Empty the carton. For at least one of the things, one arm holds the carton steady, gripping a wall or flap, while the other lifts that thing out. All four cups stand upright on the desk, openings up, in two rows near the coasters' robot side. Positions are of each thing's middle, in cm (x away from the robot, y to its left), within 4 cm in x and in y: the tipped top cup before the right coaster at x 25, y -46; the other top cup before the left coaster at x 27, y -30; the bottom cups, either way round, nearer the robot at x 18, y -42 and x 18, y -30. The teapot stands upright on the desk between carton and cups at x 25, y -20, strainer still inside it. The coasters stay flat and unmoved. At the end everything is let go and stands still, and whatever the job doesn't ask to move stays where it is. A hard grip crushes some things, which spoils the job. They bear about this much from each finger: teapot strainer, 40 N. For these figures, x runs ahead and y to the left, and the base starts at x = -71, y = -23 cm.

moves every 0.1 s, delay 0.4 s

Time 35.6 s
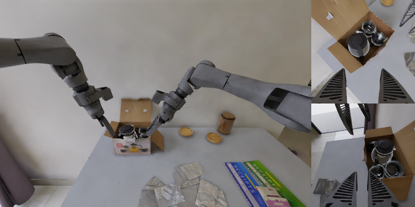C527 R490609378442582494507512599030e587550320 L439606380518597518569501428098e393500296 E500527

B522506500
B522506500
B522506500
B522507500
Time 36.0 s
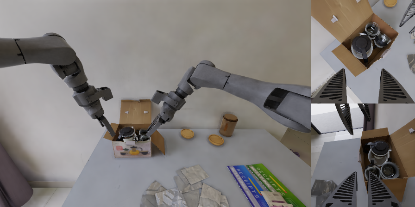C526 R491603376442582494507512599030e589545317 L441600377518597518569501428098e395495294 E500527

B522507500
B522507500
B522507500
B517505500
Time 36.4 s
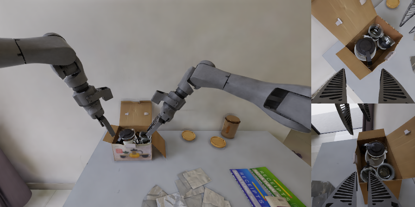C527 R490607377443582493506512599030e588549320 L439604378518597518570501429098e394499293 E500527

B513504500
B508503500
B505502500
hold
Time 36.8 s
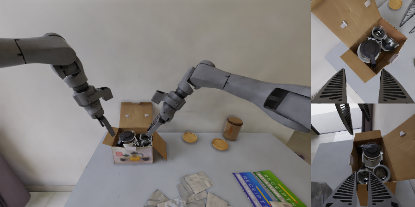C528 R492608377442582494506512599030e590549318 L441605378518597518570501428098e396500293 E500527

hold
hold
R494507499
R488514497
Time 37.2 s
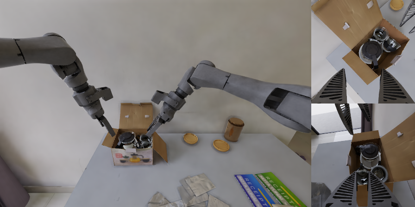C527 R490609380442582494507512599030e586551322 L439606382518597518569501428098e393501298 E500527

R481523494
R479527493
R483523493
R487519495
R489517497
R490516498
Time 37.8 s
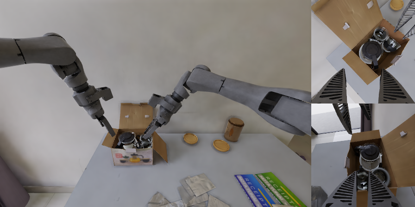C527 R483616379442581495507512599030e583554322 L439606382518597518569501428098e393501298 E500527

R491514498
R493511498
R496507499
R497506500
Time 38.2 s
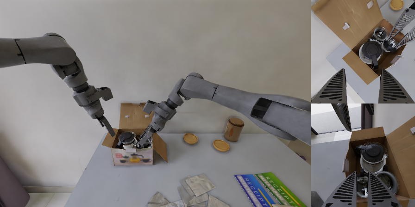C527 R479622378442581494507512599030e580558321 L439606382518597518569501428098e393501298 E500527

R497507500
R497507499
R497506499
R497506499
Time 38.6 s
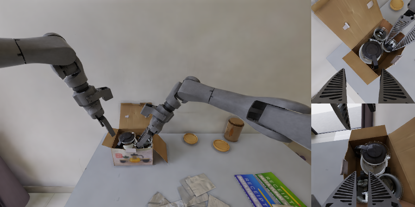C527 R476625378442581494507512599030e578559321 L439606382518597518569501428098e393501298 E500527

R497507499
R498505500
R499503500
R500502500
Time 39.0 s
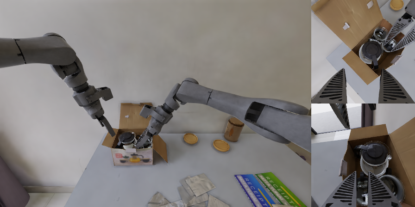C527 R475627377442581494507512599030e577560321 L439606382518597518569501428098e393501298 E500527

R500502500
R500502500
hold
hold
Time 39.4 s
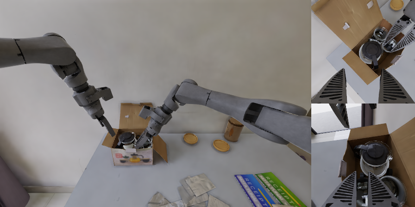C527 R475628377442581494507512599030e576561321 L439606382518597518569501428098e393501298 E500527

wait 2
R500500500500499500469
R500500500500499500469
R500499499500500500490
R500499499500500500490
R500499499500500500490
R497487500
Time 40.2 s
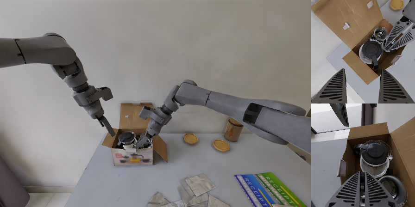C527 R475628378442582494507512599011e576561321 L439606382518597518569501428098e393501298 E500527

R494475501
R494457501
R495445501
R514448502501500497490
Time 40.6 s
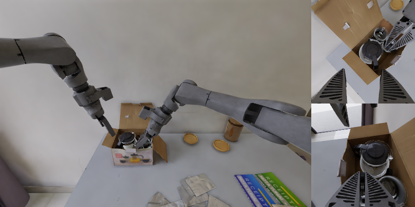C527 R475628377443582494507512599011e576559322 L439606382518597518569501428098e393501298 E500527

R532457502501500493490
R539478504501501492490
R538494505501501492490
R538502503500501492490e518478499
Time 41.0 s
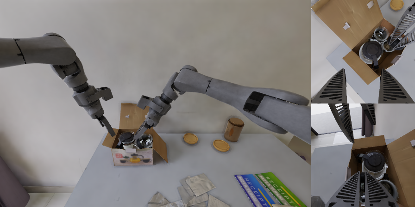C527 R475609377444583494507512599011e576551324 L439606382518597518569501428098e393501298 E500527

R526500502501501495490e515480499
R525496506502501495490
R531501503501500493490
R536503502501500493490
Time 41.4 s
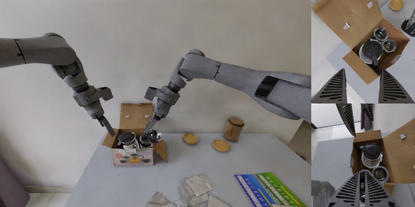C527 R489606377453588493509512599011e581543325 L439606382518597518569501428098e393501298 E500527

R525501502501500495490
R525501502501501495490e511482497
R531503501501501493490e513479496
R535499506502500493490
